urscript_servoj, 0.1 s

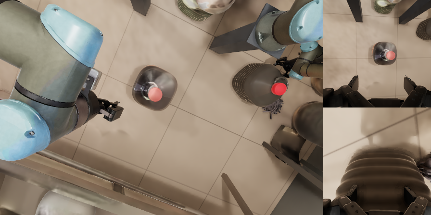R joints 0 11 82 -164 -122 122, -4 -723 152, -54 26 -80, -43 -90 -1, 88. L joints 267 -95 101 -96 -84 -3, -461 170 988, 0 -12 -99, 0 -99 12, 87. Camera -314 85 1531, -18 -14 -97, 43 -90 5
servoj([0.0087, 0.1861, 1.4230, -2.8560, -2.1352, 2.1327]) # right
rq_move(0) # right
servoj([4.6517, -1.6592, 1.7548, -1.6696, -1.4629, -0.0478]) # left
rq_move(2) # left

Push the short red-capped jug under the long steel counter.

servoj([-0.0112, 0.1831, 1.4334, -2.8732, -2.1457, 2.1180]) # right
